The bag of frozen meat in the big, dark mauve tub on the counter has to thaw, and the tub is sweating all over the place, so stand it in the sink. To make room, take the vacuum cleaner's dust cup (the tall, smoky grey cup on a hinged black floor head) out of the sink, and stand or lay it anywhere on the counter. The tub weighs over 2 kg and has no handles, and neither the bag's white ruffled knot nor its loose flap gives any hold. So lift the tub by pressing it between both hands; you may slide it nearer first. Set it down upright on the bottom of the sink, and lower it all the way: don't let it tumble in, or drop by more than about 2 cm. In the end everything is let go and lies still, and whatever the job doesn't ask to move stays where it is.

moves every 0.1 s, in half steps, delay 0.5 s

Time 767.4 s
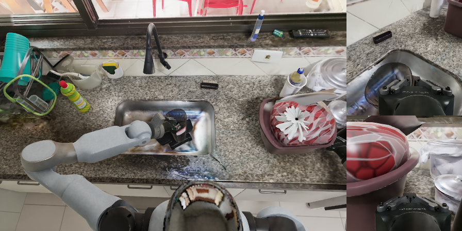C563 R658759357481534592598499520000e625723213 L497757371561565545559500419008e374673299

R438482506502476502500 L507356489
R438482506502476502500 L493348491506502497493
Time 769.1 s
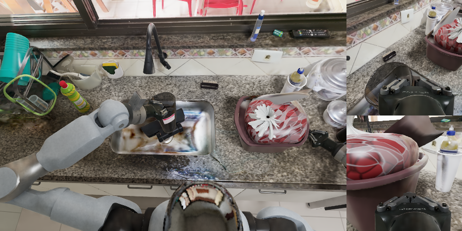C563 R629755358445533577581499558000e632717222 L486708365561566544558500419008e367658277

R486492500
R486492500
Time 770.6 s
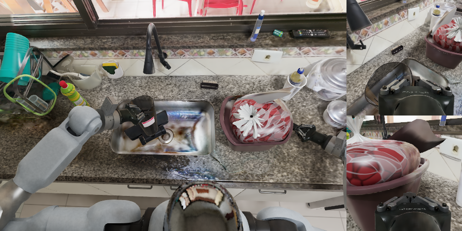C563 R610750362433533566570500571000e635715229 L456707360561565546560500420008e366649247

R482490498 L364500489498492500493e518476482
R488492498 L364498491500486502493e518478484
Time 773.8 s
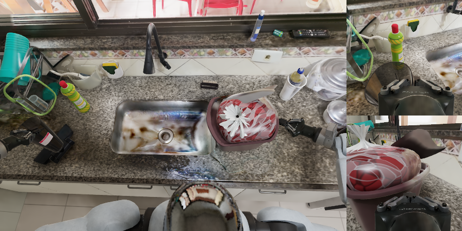C563 R599746364427533559563499578000e636715234 L339717351529566569592501460008e371640233

R490494497 L500502498500500500512
R490494497
R490494497
R490494497
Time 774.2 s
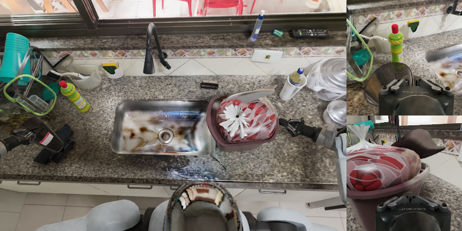C563 R599746364427533559563499578000e636715234 L339717352529566569592501461032e371640232

R490494497
R490494497 L499490494
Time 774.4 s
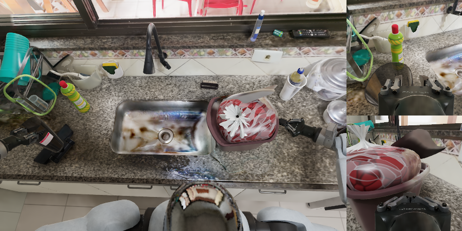C563 R599746364427533559563499578000e636715234 L339717352529566569592501461044e371640232

R490494497 L497478490
R490494497 L489454479
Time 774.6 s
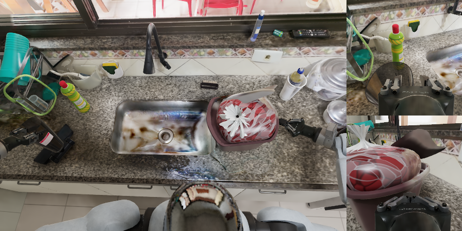C563 R599746364427533559563499578000e636715234 L339717352529566569592501461044e371640232

R490494497 L486434472
R490494497 L497436474502502500506
R490494497 L518452482502504500506
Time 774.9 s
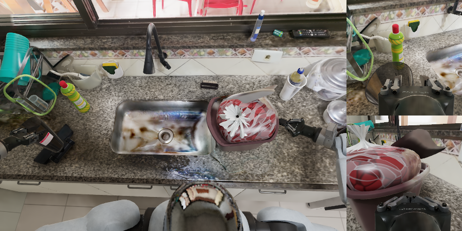C563 R599746364427533559563499578000e636715234 L339717351529566569592501461044e372640232

R490494497 L556484495502512498508
R490494497 L587502505503518496505
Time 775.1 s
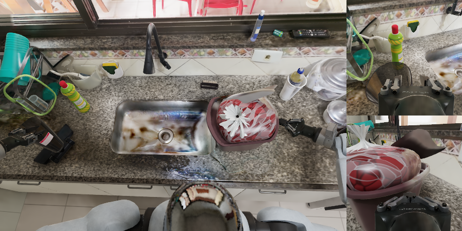C563 R599746364427533559563499578000e636715234 L339713349530566569592500460044e373638231

R490494497 L618520511505522493509
R490494497 L629522512505524495507
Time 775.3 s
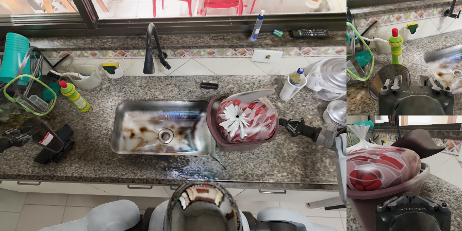C563 R599746364427533559563499578000e636715234 L338706346530566569592500460045e374636229

R490494497 L638524511505526493510
R490494497 L640524510505526493506
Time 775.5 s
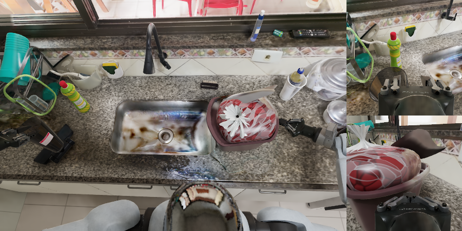C563 R599746364427533559563499578000e636715234 L342704345532565569590501457050e375635227

R490494497 L639524513505526495509e497498508
R490494497 L641524512503528496506e494500517
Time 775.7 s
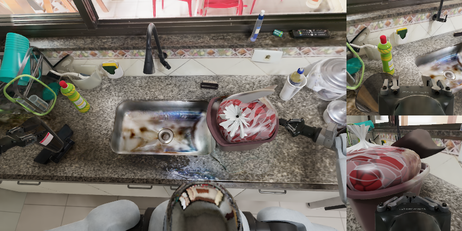C563 R599746364427533559563499578000e636715234 L353705347538563567587500451054e376635226

R490494497 L640526510503528494510
R490494497 L638526511505526493507
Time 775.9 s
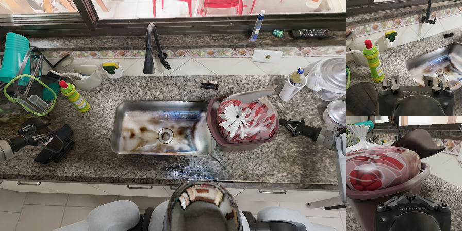C563 R599746364427533559563499578000e636715234 L366708348545561565582499443060e376636225

R490494497 L638526511505526493509
R490494497 L638526509503528494506
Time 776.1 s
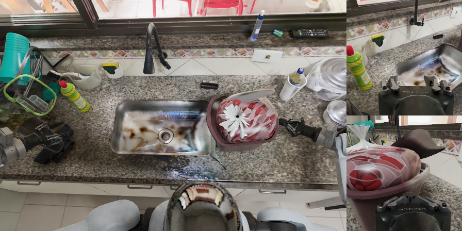C563 R599746364427533559563499578000e636715234 L379710349551559562577500437065e376636225

R490494497 L636528509503526494509e476522547
R490494497 L636528509505526493507e477528553
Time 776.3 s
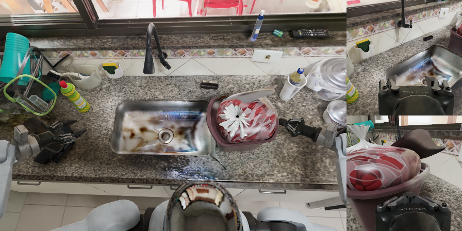C563 R599746364427533559563499578000e636715234 L393712350558557558571499429070e375637227

R490494497 L636530507505526495510
R490494497 L636528507505526495507
